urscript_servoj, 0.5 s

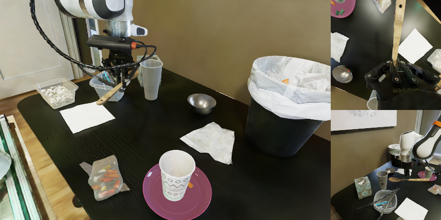R joints 0 11 14 -142 -9 148 -15, 445 110 158, -6 -5 -100, -59 81 0, 16. Camera 119 -489 498, 56 61 -56, 76 -65 5
servoj([-0.0011, 0.1969, 0.2407, -2.4738, -0.1585, 2.5868, -0.2594])
rq_move(208)

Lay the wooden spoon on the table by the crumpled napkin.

servoj([-0.0825, 0.2288, 0.1317, -2.4816, -0.1137, 2.6822, -0.1307])
rq_move(255)
